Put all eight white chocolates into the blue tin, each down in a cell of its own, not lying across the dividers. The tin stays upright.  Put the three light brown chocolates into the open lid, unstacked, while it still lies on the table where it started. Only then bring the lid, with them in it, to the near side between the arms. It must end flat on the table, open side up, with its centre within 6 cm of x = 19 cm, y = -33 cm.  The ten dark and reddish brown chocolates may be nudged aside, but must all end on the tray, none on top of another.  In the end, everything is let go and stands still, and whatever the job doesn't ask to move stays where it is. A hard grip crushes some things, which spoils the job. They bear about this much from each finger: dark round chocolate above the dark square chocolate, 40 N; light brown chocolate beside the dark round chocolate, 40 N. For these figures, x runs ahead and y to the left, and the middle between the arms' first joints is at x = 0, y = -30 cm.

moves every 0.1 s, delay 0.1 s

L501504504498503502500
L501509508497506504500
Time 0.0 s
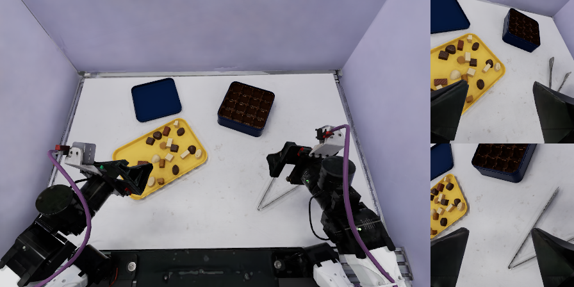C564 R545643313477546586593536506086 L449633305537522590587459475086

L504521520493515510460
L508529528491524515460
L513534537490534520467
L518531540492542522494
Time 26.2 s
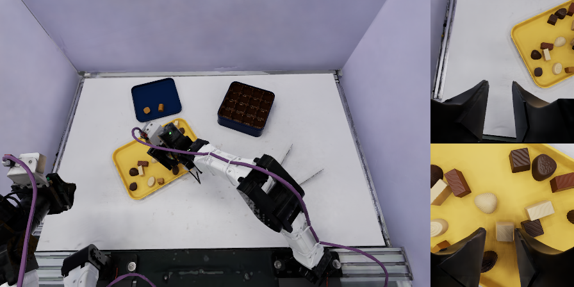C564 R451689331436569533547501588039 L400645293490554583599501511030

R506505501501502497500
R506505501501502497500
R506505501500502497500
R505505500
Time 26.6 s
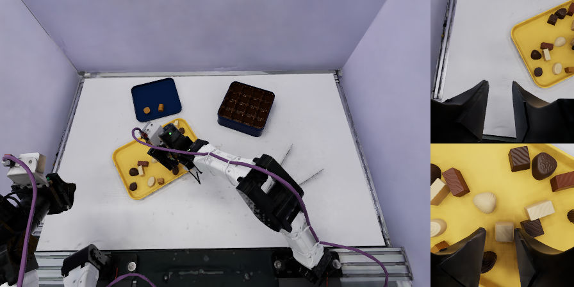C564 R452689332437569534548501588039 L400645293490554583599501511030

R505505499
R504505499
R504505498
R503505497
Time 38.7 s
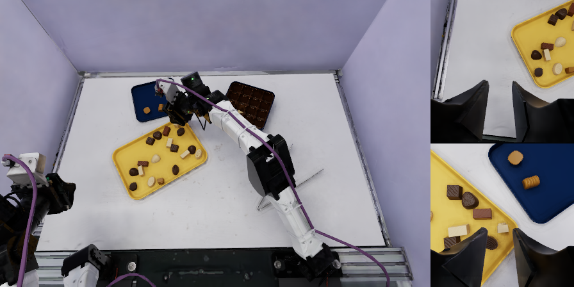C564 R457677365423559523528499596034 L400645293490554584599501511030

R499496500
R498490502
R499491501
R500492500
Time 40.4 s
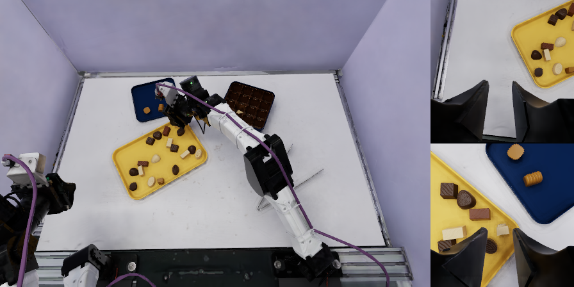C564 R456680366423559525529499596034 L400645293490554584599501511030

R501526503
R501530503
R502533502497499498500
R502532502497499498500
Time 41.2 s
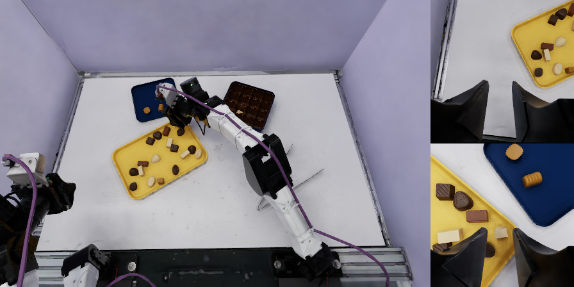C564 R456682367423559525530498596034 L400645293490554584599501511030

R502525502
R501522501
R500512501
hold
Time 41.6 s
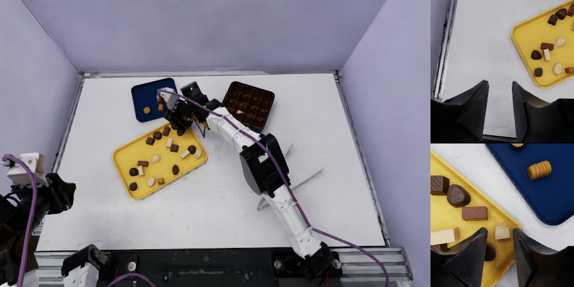C564 R456690366424561523529500596034 L400645293490554584599501511030

R498491502
R498491502
R499494501
R500495500
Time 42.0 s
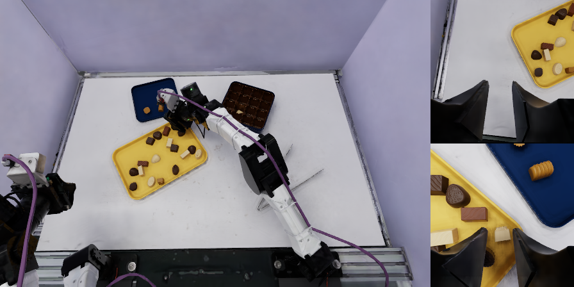C564 R455690366424561522528500596034 L400645293490554584599501511030

R500495501
R500496500
R500496500
R500496500
R500496500
R500496500500501500494
R500496500500501500494
R501496501500501500488
R501496501500501500488
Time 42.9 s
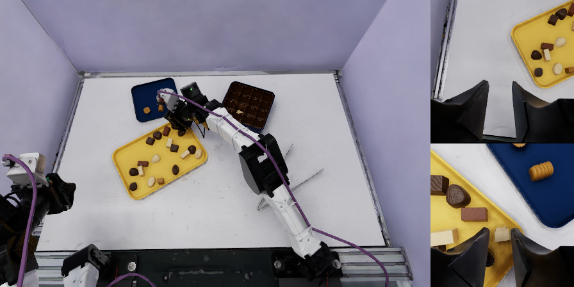C564 R455690366424561522528500596028 L400645293490554584599501511030

R501496501500501500488
R500496500500501500488
R500496500501500500494
R501497501501500500494
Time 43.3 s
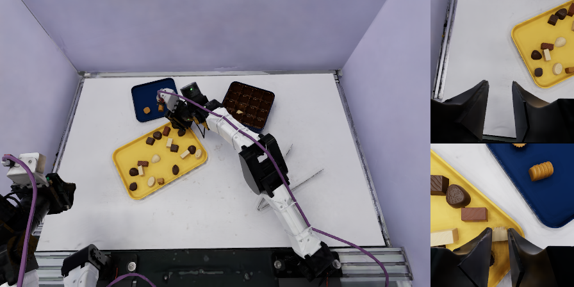C564 R455689366424561522528500596020 L400645293490554584599501511030

R501489501502501501494
R500481501503501502504
R500461502506501504500
R500446503508501506500
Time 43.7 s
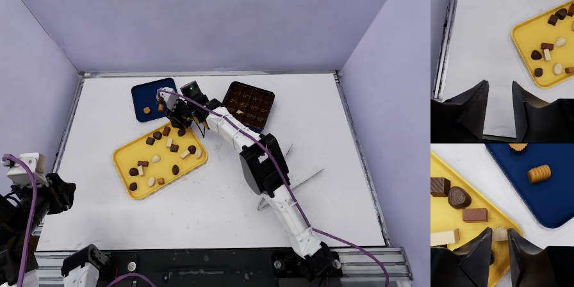C564 R455686367423559523528499596020 L400645293490554584599501511030

R513442509508501505500
R526444515507502504500
R551460523502503501500
R572475528498503499500
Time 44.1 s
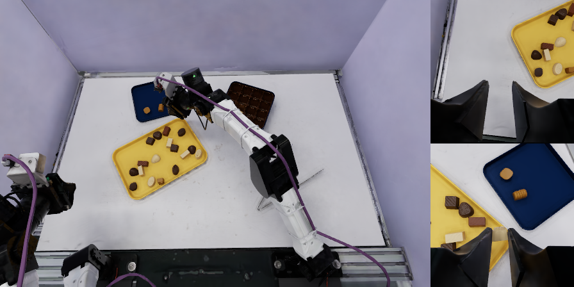C564 R457667369420551530530492595020 L400645293490554584599501511030

R586488528495502496500
R589495522493501495500
R585499512492499495500
R578502504491498496500
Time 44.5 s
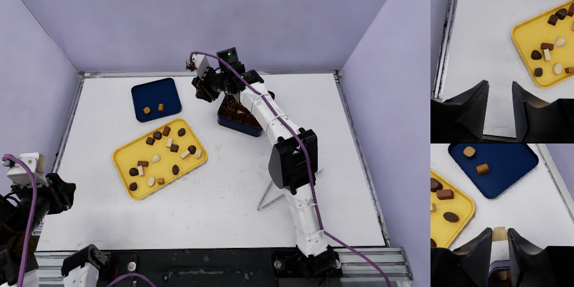C564 R484660382423554536537492592020 L400645293490554584599501511030

R565512496491496496500
R554518493491496497500
R531530491492495498500
R512536491493495499500
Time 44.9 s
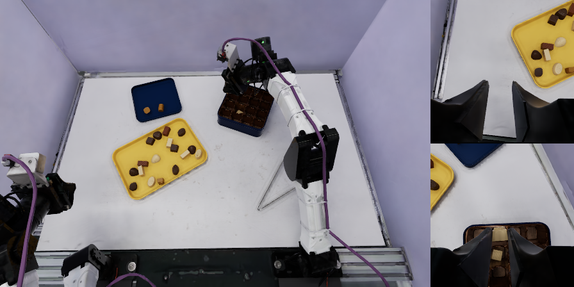C564 R506659386426558535540494592020 L400645293490554584599501511030

R499539491494495500500
R494541491494495500500
R494532494496496500500
R493522496498496501500
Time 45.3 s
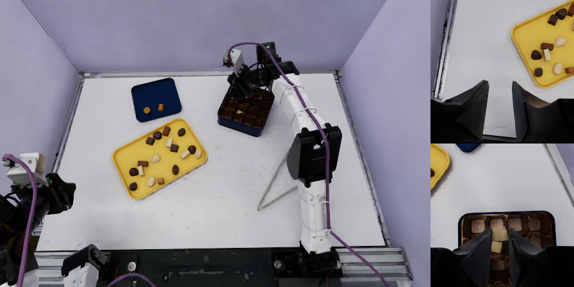C564 R510666386427560533539497592020 L400645293490554584599501511030

R493520496497497501500
R494521494496497501500
R494520493496497501500
R494520493496497501500
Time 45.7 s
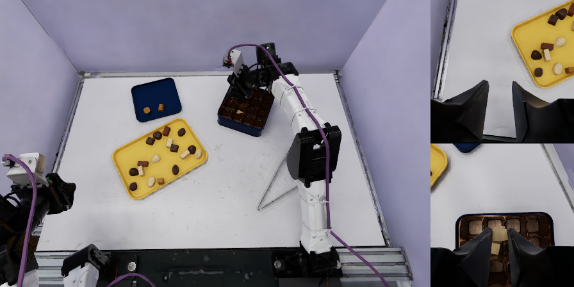C564 R509666386427559533538496592020 L400645293490554584599501511030

R495518493496497501500
R495511496498497500500
R495508498
R497508498
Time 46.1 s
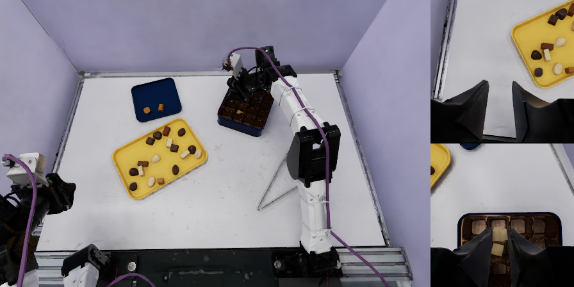C564 R509669385426559531537498593020 L400645293490554584599501511030

R499508499
R501508500
R502507500
R502504500
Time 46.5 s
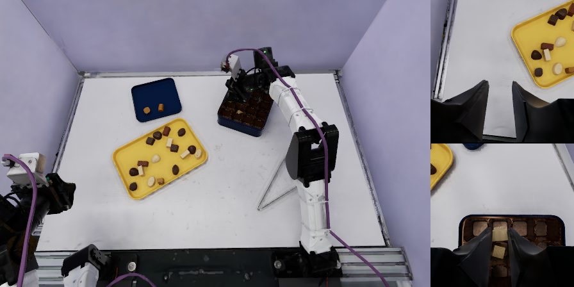C564 R508670384425560529535498594020 L400645293490554584599501511030

hold
R502497501
R501497501
R501497500
R501497501
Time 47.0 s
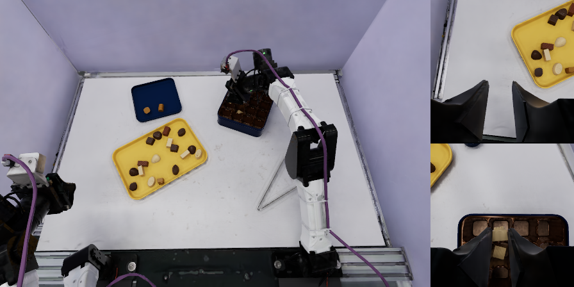C564 R508671384425560529535499594020 L400645293490554584599501511030

R501497501
R501497501
R501498501
hold
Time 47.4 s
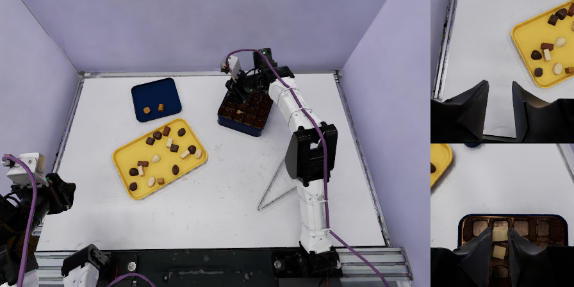C564 R508671384425560529535499594020 L400645293490554584599501511030

hold
R500507501
R498514501
R498521501
R499528501
R499528500
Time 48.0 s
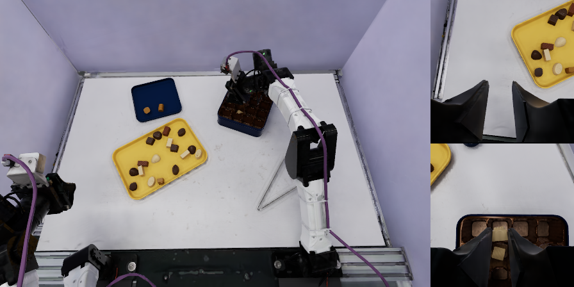C564 R508673384425560529535499594020 L400645293490554584599501511030

R498525502
R498520502
R498516502
R499514500
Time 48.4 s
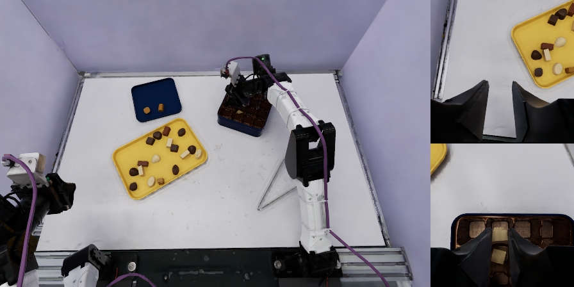C564 R507677385425560529535498594020 L400645293490554584599501511030

R499514499
R499514498
R499514498
R499512498
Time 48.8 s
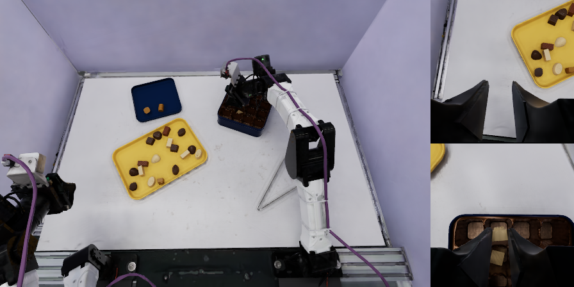C564 R507678385425559530535498594020 L400645293490554584599501511030

R499508500
R499504500
hold
hold
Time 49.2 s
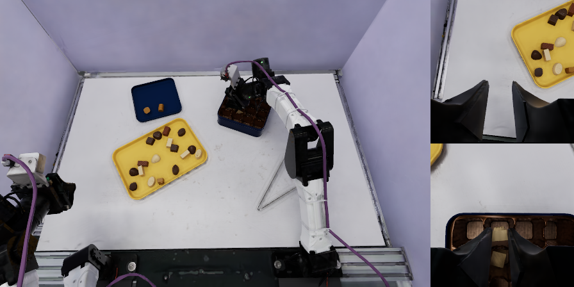C564 R507680385425560529535498594020 L400645293490554584599501511030

hold
hold
hold
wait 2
R500499500499500501514
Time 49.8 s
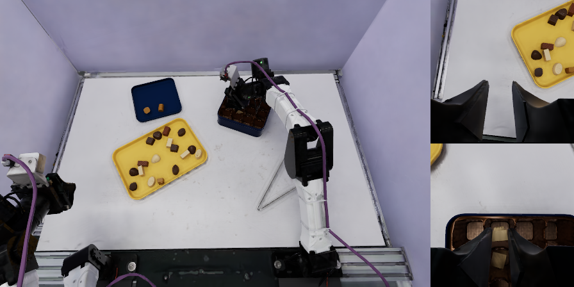C564 R507680385426560529535498594020 L400645293490554584599501511030

R500499500499500501508
R500499500499500501506
hold
hold
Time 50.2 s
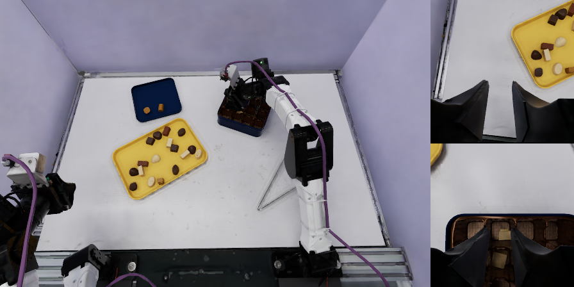C564 R507681385426560529536499593028 L400645293490554584599501511030

hold
hold
R500491500502500501500
R500481501503500501500
R500463502507500502500
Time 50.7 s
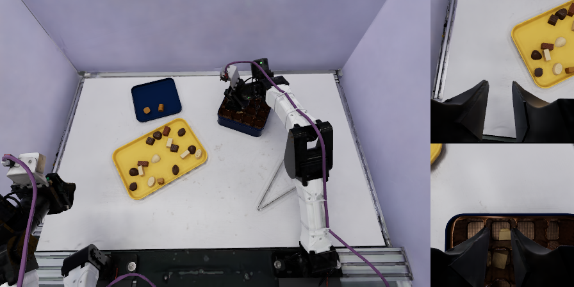C564 R507681384426560529536499593028 L400645293490554584599501511030

R500445502511500503500
R492436499512499503525
R485428495513499502525
R463436483510499501518
R442450472506498498500
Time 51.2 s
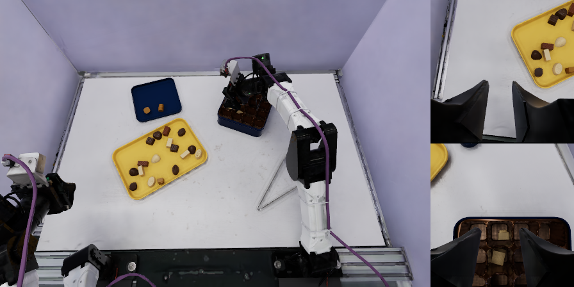C564 R505672384425558532535495593053 L400645293490554584599501511030

R427469460501498496500
R423483453498499494500
R430489450496502493500
R438490451496504492500
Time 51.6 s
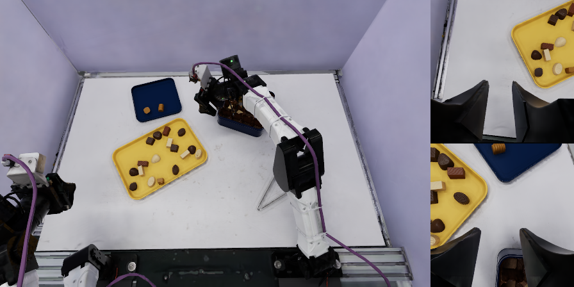C564 R481667371424560525528495596053 L400645293490554584599501511030

R444493450496505492500
R446495450497504493500
R454500457498504494500
R461506465499504495500
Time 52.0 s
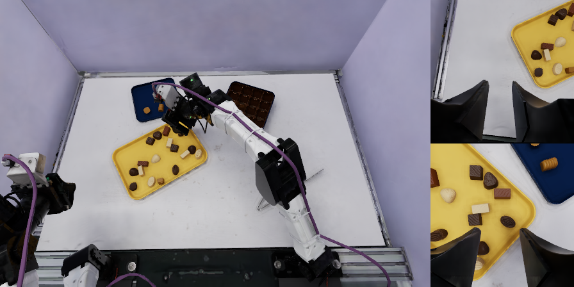C564 R460671352429568518525500597053 L400645293490554584599501511030

R477516484500505497500
R489525499501506498500
R497529509502506499500
R500530511502505499500
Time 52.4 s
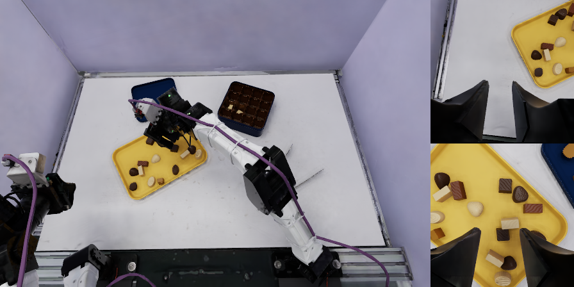C564 R451674342431570517525502597053 L400645293490554584599501511030

R501519511503504499500
R500508511504503500500
R501501510505503501500
R501499509504502501500
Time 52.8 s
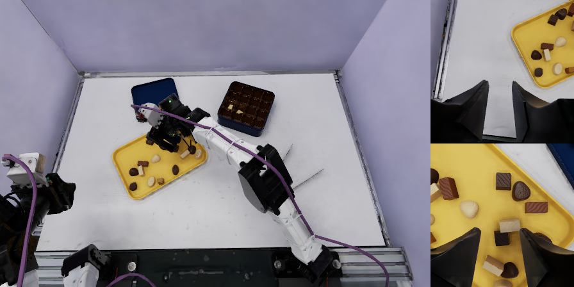C564 R451681343432571517527503596053 L400645293490554584599501511030

R502500509504503500500
R503499508504502500500
R502499507503502500500
R502499505
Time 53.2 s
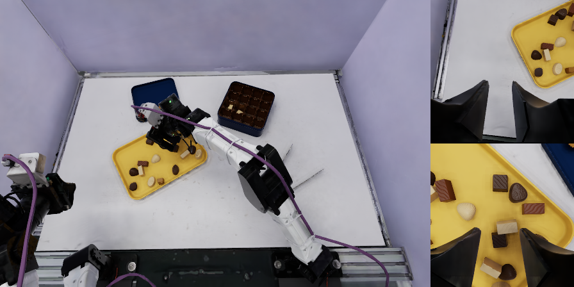C564 R450681344432571519528501596053 L400645293490554584599501511030

R500496503
R500496502
R500497501
R500497500
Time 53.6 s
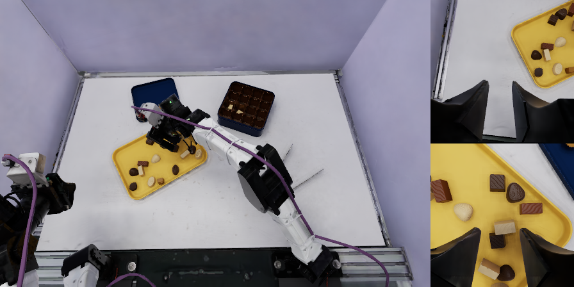C564 R450681345432571521529499596053 L400645293490554584599501511030

R500497500
R500497500
R500497500
R500497500
R500497500
R500497500
R500497500
R500497500
R500505503
R501513505
R500520507
R499527507
R499533505
R500539503
R501536501498500498500
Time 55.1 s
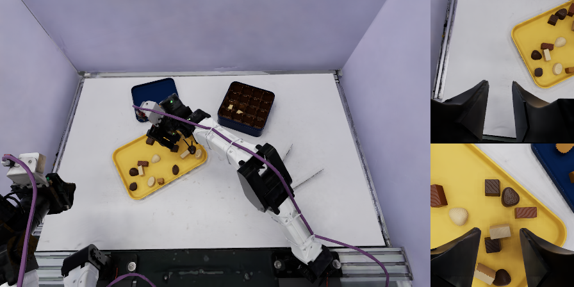C564 R450682347431569523529498596053 L400645293490554584599501511030

R501529500498500498500
R501522500
R501518501
R501519500
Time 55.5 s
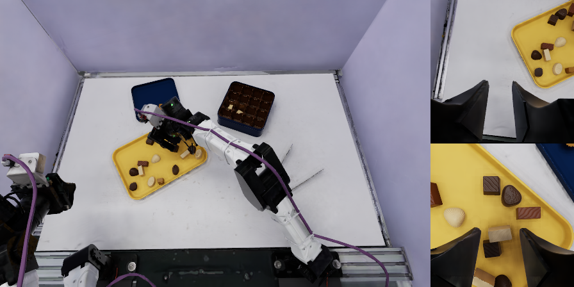C564 R450686347431569522529498596053 L400645293490554584599501511030

R502520499
R502519499498500498500
R503515499
R502507500
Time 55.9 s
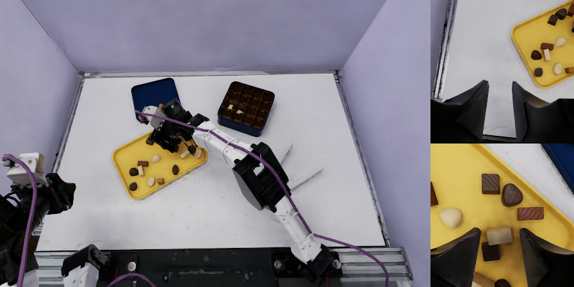C564 R450689347432570522529499596053 L400645293490554584599501511030

hold
R500496501
R500496501
R500496500
R500496500
R500496500
R499496500
R499496500
R499496500
R499496500
R499496500500500500494
R499496500500500500494
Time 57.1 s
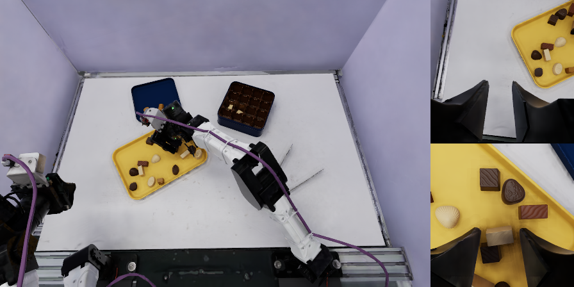C564 R450691347433571521529500596052 L400645293490554584599501511030

R499496500500500500488
R499496500500500500488
R499496500500500500488
R499496500500500500488
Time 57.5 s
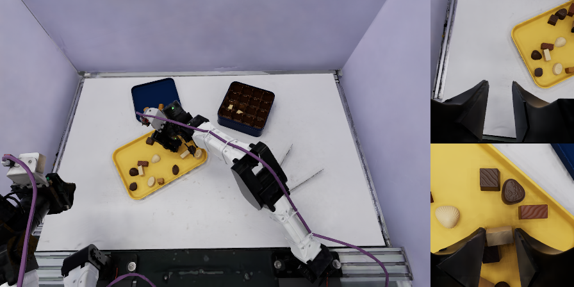C564 R450691347433571521529500596038 L400645293490554584599501511030

R499496501500500500488
R499497500500500500494
R499497501501500501494
R499489501502500502494
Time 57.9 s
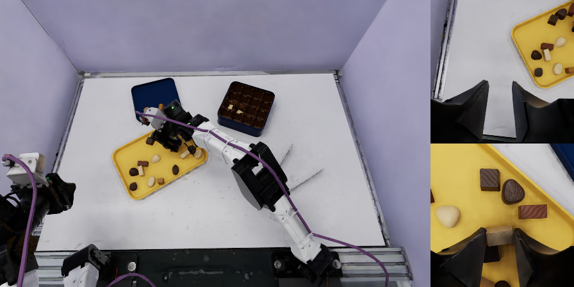C564 R450691347433571521529500596036 L400645293490554584599501511030

R499481501503500503504
R498457503506500506500
R498434504509500509500
R512420513511500510500
R527418521510501509500
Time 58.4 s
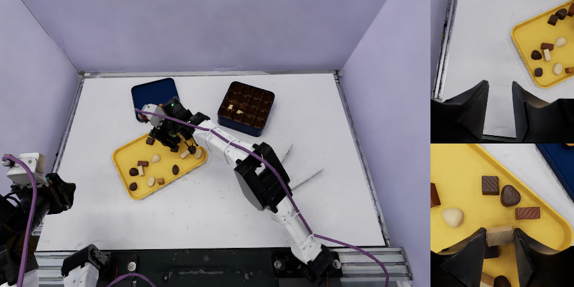C564 R449683348430568524529497596036 L400645293490554584599501511030

R553439531506501506500
R573464537
R585486535497500498500
R588497528495498497500
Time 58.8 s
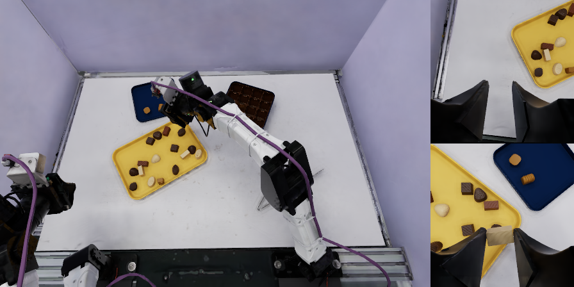C564 R465662360427560533534491593036 L400645293490554584599501511030

R585498517494497496500
R582492511495495498500
R582486506496495499500
R584483504497495499500
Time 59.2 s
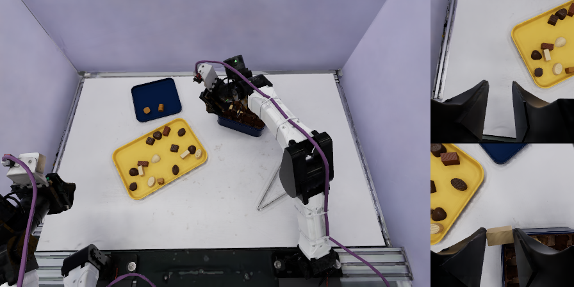C564 R495665371432567531538495592036 L400645293490554584599501511030

R586485498497495499500
R586489493496495499500
R573499487495494499500
R560507484495494500500
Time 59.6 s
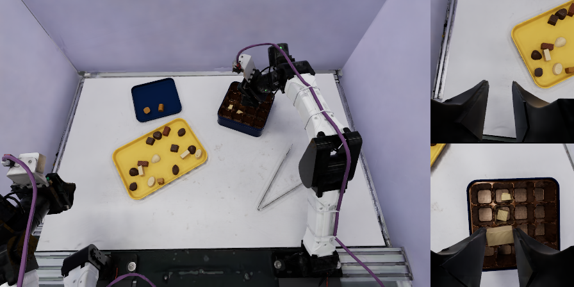C564 R525662376436570532540495592036 L400645293490554584599501511030

R531521484495494501500
R510532487495494502500
R493536488495494503500
R487534492497495504500
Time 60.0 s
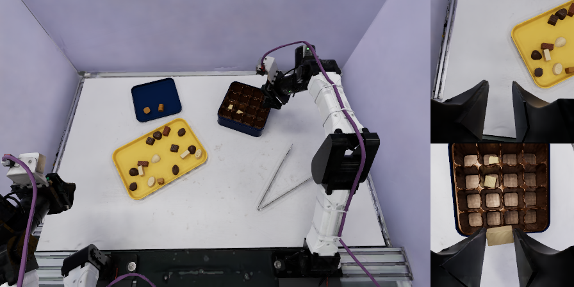C564 R540666375438572530539496592036 L400645293490554584599501511030

R487523496499496504500
R487516497499496504500
R488509497500496504500
R488508496499496504500
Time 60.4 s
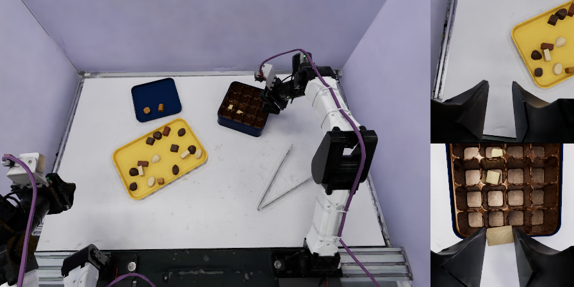C564 R540671374438573529538497592036 L400645293490554584599501511030

R488508495498497504500
R488509494497497504500
R489509494497497504500
R492507495498498503500
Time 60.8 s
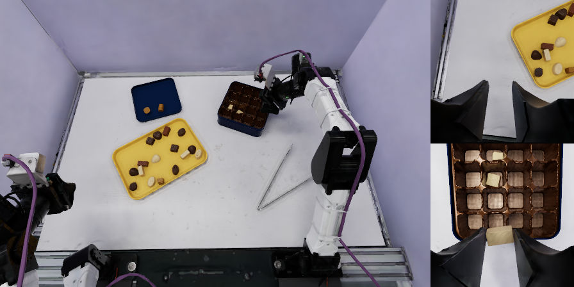C564 R539671374436571528537497593036 L400645293490554584599501511030

R495506497
R499505499
hold
hold
